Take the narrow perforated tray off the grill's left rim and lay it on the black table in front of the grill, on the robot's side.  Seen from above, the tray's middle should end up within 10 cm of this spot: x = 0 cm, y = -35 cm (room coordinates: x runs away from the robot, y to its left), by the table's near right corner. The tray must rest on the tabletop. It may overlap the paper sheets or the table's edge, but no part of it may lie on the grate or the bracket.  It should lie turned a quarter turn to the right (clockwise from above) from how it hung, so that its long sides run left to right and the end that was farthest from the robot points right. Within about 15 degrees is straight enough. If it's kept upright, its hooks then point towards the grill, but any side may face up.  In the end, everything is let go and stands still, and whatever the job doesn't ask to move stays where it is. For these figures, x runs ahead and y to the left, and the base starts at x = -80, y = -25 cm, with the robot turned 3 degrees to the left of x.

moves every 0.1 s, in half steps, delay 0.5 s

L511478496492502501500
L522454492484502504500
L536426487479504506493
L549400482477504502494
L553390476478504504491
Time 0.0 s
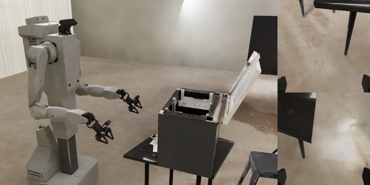C520 R452732639570562466467486407089e312700699 L504732770575563479463513408089e361700817 E500542

L551392476482502505495
L550392473485502506492
L548390469489502506495
L548392473496502506491e649432662
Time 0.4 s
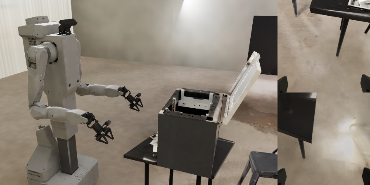C520 R452732639570562466467486407089e312700699 L507725768571564471461502408084e365700816 E500542

L553386482504500509494e671408675
L557370476508500514491e697380665
L562350466513500517494e722354645
L554372478512498515491e691362626
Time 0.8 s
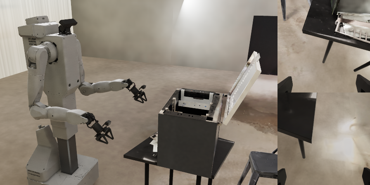C520 R452732639570562466467486407089e312700699 L515706763568563461459488409074e378698815 E500542

L557364481520496518494e696348599
L560358484527494520500e703330577
L564346476529494521494e706312552
L552368485526494518494e674328547
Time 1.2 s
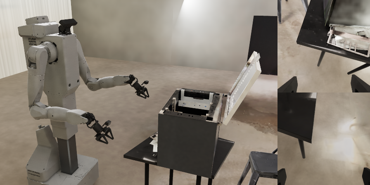C520 R452732639570562466467486407089e312700699 L520694757566563459459485410062e393691829 E500542

L556354479529494519500e676314525
L562342477531494520494e696246543
L556360490527492515494e671260544
L561346486530492518500e682198546
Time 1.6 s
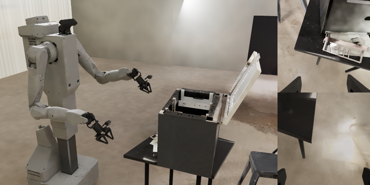C520 R452732639570562466467486407089e312700699 L525683752563567461459486410054e410680838 E500542

L558362500528490517500e659214547
L562358506530486517500e653198536
L561372520527486515500e634214539
L565364525530484517500e628202527
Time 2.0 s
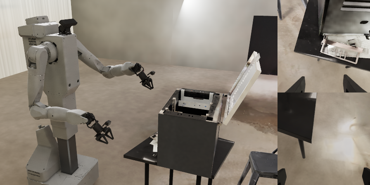C520 R452732639570562466467486407089e312700699 L528671745559573464459489410043e427666840 E500542

L563376536527482515500e608228525
L561388543524480512500e591256525
L558398551521480511500e576284525
L555410556519480510500e560312524
